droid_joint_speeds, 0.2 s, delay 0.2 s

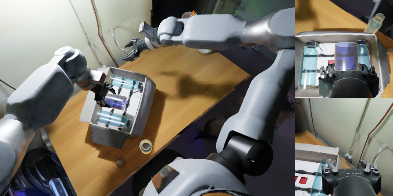R joints -115 -38 66 96 94 -20 -12, 630 -227 323, 62 42 -67, 66 -73 15, 72. L joints 131 80 -80 -71 -53 -12 72, 474 -35 260, -23 -19 -95, -58 81 -3, 69. Camera 147 11 963, 30 -25 -92, -63 -77 0

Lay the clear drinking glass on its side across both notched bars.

[0.04, -0.04, -0.07, -0.01, 0.05, 0.04, -0.01, 0.30, 0.00, 0.00, 0.00, -0.01, 0.01, 0.00, -0.01, 0.73]
